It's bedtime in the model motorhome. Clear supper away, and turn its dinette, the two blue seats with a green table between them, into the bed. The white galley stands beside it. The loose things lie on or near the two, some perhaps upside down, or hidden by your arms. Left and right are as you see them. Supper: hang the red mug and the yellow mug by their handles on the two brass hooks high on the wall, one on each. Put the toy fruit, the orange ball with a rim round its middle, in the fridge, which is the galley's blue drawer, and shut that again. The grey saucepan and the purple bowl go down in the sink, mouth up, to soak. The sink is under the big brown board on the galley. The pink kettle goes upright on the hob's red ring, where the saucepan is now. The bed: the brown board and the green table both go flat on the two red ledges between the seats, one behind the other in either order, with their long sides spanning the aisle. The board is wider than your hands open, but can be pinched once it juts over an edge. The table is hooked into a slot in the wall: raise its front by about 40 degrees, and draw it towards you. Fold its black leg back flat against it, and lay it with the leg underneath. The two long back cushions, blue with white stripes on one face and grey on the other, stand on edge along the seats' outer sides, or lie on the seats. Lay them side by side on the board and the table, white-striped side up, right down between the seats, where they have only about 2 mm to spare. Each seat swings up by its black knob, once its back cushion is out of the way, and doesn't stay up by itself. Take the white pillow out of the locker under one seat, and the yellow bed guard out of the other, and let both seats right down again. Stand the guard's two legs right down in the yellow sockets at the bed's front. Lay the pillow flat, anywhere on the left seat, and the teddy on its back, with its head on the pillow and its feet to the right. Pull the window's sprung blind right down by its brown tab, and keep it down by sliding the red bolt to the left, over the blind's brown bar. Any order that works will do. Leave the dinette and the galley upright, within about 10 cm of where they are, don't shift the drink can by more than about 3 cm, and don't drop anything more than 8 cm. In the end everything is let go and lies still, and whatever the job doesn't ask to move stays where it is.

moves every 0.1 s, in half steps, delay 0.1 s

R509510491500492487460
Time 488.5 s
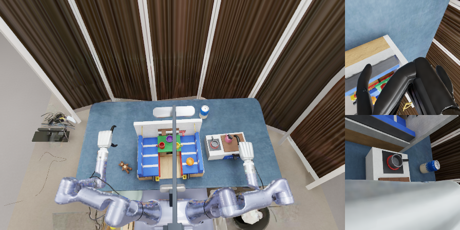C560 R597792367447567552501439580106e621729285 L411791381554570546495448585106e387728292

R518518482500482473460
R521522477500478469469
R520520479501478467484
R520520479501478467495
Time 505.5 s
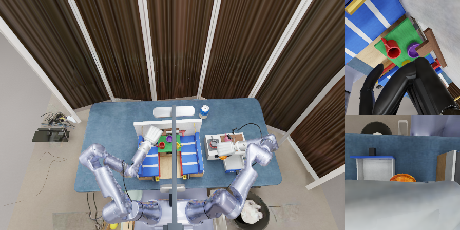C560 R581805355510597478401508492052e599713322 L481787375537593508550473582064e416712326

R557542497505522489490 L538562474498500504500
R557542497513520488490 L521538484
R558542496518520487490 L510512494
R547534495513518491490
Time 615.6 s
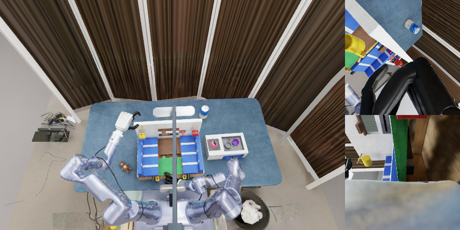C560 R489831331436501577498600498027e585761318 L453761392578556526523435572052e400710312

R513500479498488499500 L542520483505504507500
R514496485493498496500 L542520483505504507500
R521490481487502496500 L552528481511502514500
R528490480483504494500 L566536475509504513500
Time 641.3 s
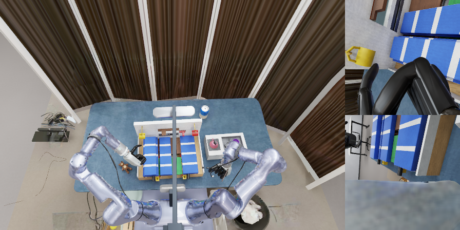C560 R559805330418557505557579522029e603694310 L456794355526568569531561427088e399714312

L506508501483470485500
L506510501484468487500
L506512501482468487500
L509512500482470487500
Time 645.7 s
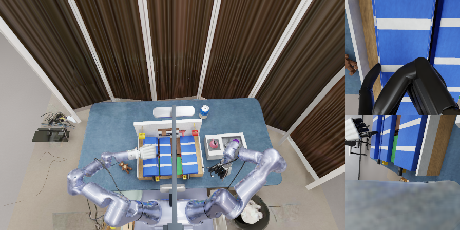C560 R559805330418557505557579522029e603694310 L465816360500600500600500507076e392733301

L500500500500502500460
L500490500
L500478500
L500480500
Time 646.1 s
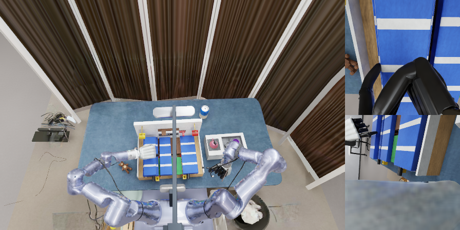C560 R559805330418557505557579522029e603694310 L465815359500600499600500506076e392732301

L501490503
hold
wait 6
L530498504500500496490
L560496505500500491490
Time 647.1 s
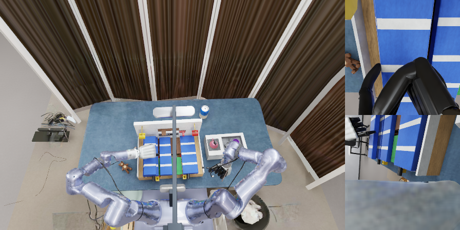C560 R559805330418557505557579522029e603694310 L465813360500600500600500506076e392731301

L551496501500500491490
L551498501502500492490
L561500504502498492490
L552496499499500493490
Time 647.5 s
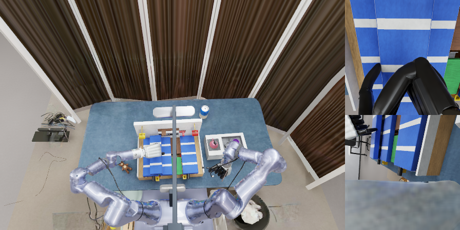C560 R559805330418557505557579522029e603694310 L476813361506600501600494507076e394735304

L551496501499502493490
L563498505500500491490
L551498501502500492490
L551498501501500494490
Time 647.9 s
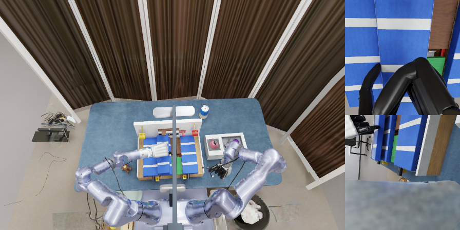C560 R559805330418557505557579522029e603694310 L487812362511599501599489507076e398740306

L563498505500500491490
L551496501500502491490
L548498502499500493490
L562498506500500491490
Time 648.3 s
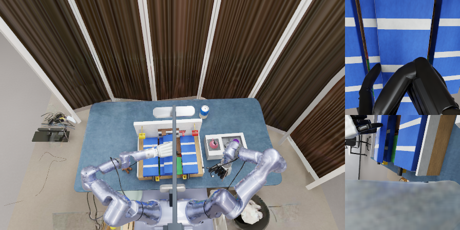C560 R559805330418557505557579522029e603694310 L497811362516599501598484507076e402746309

L551498501501502494490e524534505
L540508500500500496490e522536500
L539514506503498495490
L530510502
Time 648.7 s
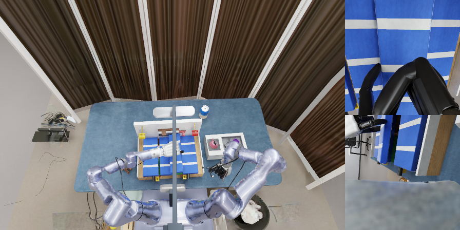C560 R559805330418557505557579522029e603694310 L507812363521598501598479507076e406752310

L512518499
L502528501
L501526498
L494512495
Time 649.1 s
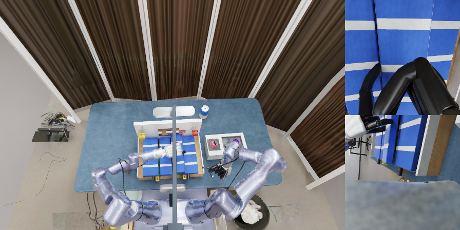C560 R559805330418557505557579522029e603694310 L509816364522598502597478507076e409756309

L485504495499500502490
L481502497
L490502497
L490502497501502503490
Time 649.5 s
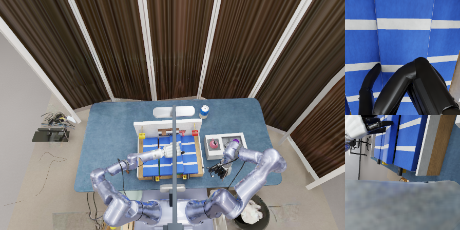C560 R559805330418557505557579522029e603694310 L507816363521598502597479507076e409756309

L487502496
L484502496500500504490
L487502496
L492502498
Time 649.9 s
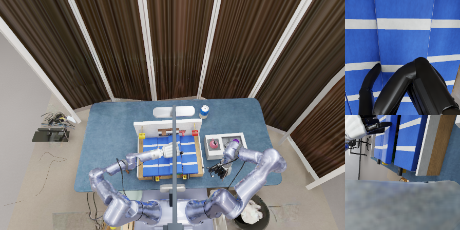C560 R559805330418557505557579522029e603694310 L505816363520598502598480507076e407754309

L494506499
L494506499
L494506499
L494506499
L494508499
L494508499
L494506499
L498510499499500515490
L500514500498500526490
L502514501499500529490
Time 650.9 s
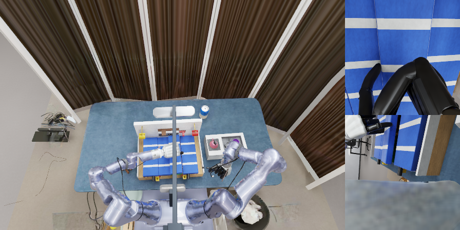C560 R559805330418557505557579522029e603694310 L505817363514599500599486507076e408752311

L504514502500500527490
L502512501501502516490
L499508502502502505490
L497506501
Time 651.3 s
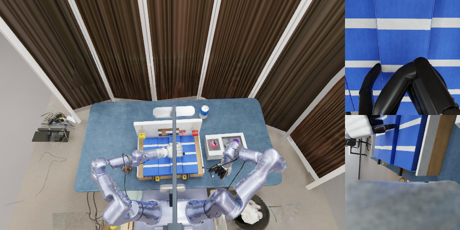C560 R559805330418557505557579522030e603694310 L506818363501600500600499507076e411744319

L497506501
L498504499
L498504499
L498504499
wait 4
R489496508504486497500 L497500501499500502522
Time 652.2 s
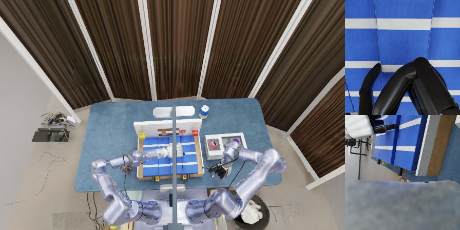C560 R559805330418557505557579522030e603694310 L506819363501600500600499507076e411744319

R479492516510470494500 L497500501499500502522
R469488522514462494500 L493472501504498504516
R472490520513462493500 L490442497508498506505
R472490520513462493500 L475452496518498513500
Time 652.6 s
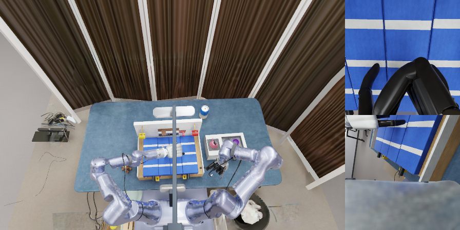C560 R555804334421561493554575538030e600694314 L505816363498600502600502508085e410742319

R470490519513462493500 L458478499525496522500
R470490519513462493500 L452494494526494524500
R472490520512464495500 L450496493526494524500
R471490521512464495500 L451496491526494524500
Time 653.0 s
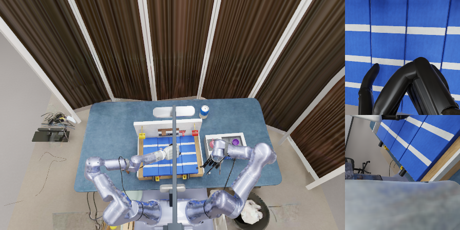C560 R549801338428566478545568558030e595693318 L496811363482596520598516512085e407737318

R470492521513464493500 L451498491525494526500e500500500
R470490521513462493500 L454498488526496524500e503508499
R470490519513462493500 L454498488528498525500
R472490520513464493500 L452498480528498521500
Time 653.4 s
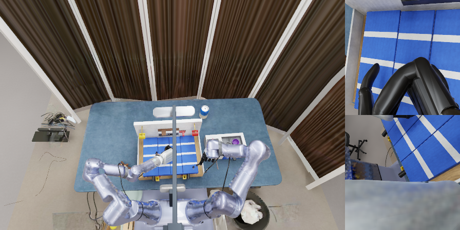C560 R544799342439572466530560574030e590693322 L486811362464585538593531520085e405739316

R470490519513462493500 L451498473529498519500
R472490520513464493500 L452496458529504514460
R472492520513464493500 L454494445529508510460
R481496511508478497500e493508510 L469500460515504505476
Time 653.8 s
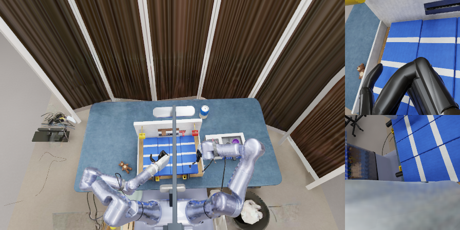C560 R538797346453578459512552585030e585693324 L476809356455568558589538526058e401746307

R482496509506482496500 L476502454508508497494e467496445
R484496510507476495500 L478492442513516491500e455480426
R479492514508476497500 L471502438513518497500
R479492516509474496500 L475512438506516487500
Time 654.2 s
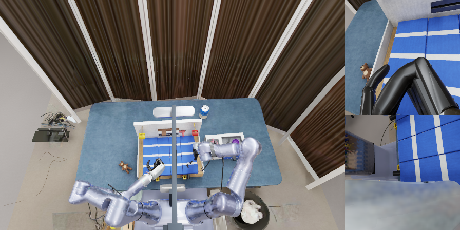C560 R535796349463582456499547588030e583694326 L471807346462562568592532522043e393747293

R473492518512468495500 L481518435499514475500
R479494512508478497500 L484516456499510488500
R493500501501492498500 L490516466496508487500
L497520461488508471500
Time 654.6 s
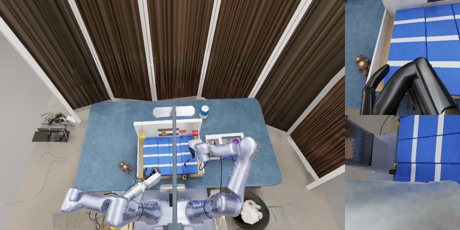C560 R531795352472585456486542590030e581694327 L468810335477567570597518514043e389744285

L500524460486508470500
L502524465486506470500
L504524466485506468500
L505526467484506470500
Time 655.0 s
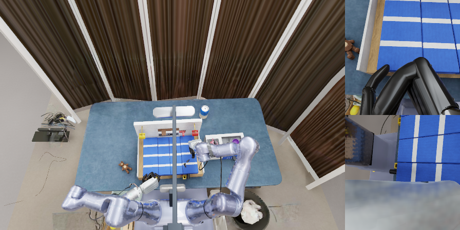C560 R531795352473585455486542589030e581694327 L469815326497579562600496509043e391746287

L507528472485506472500
L508530479488506476500
L506524487491504482500
L504520500496502491500
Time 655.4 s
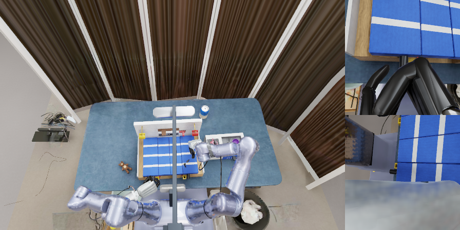C560 R531795351473585455485542589030e581694327 L470820320516584552597478507043e394753288

L504518509
L504516511
L504512511
L504512511
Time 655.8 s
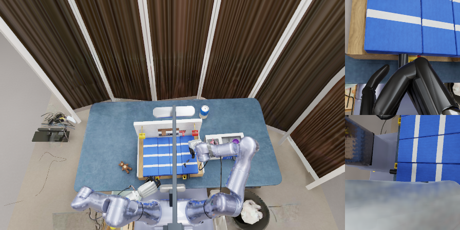C560 R531795351473585455485542589030e581694327 L471824321518584551597475506043e397757288

L504512511499500497500
L504512511
L502508510
L499502506
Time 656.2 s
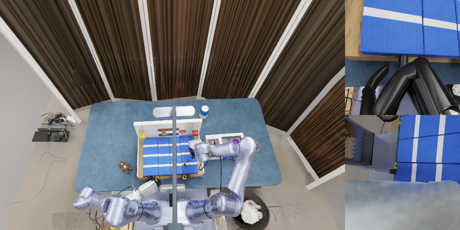C560 R531795351473585455485542589030e581694327 L471826322519584551596474506043e398759288

L500500504
hold
hold
hold
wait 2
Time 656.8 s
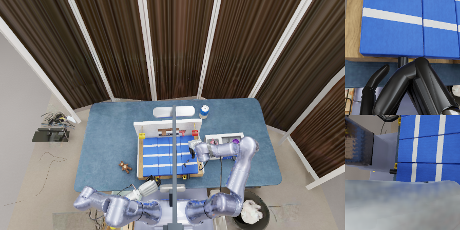C560 R531795351473585455485542589030e581694327 L471826323519584551596474506043e398759289

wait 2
L498500499500500500460
L498500499500500500460
L491482500500498500488
L485464499500500500488
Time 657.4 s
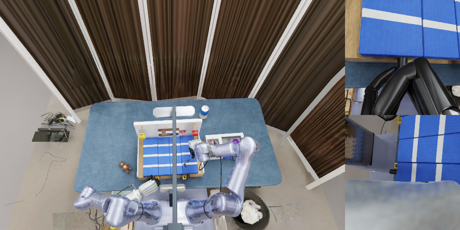C560 R531795351473585455485542589030e581694327 L471825323519584551596474506017e398758289

L477460497500500500488
L472464497
L465466498
L459468497
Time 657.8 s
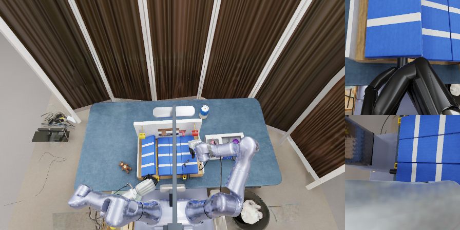C560 R531795351473585455485542589030e581694327 L467818322520584551596473507017e394752290

L455476495
L457484496
L470492498
L474496498
